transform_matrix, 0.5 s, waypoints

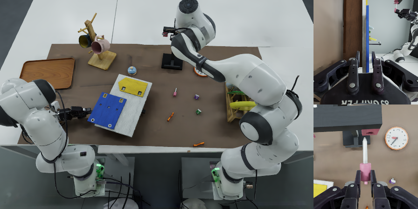R 572 -123 358, 33 -5 -94, -15 -99 0, 17. L 309 413 83, 19 -98 0, 0 0 100, 30. Camera -168 -4 1145, 44 1 -90, 2 -100 0
right matrix: 0.930 -0.155 0.332 0.572 -0.145 -0.988 -0.052 -0.123 0.337 0.000 -0.942 0.358; gripper: 0.017
left matrix: 0.981 0.002 0.193 0.309 0.193 -0.002 -0.981 0.413 -0.001 1.000 -0.002 0.083; gripper: 0.030

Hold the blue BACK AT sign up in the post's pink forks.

right matrix: 0.930 -0.154 0.333 0.572 -0.145 -0.988 -0.052 -0.123 0.337 0.000 -0.942 0.358; gripper: 0.000
left matrix: 0.981 0.000 0.194 0.318 0.194 -0.001 -0.981 0.365 0.000 1.000 -0.002 0.082
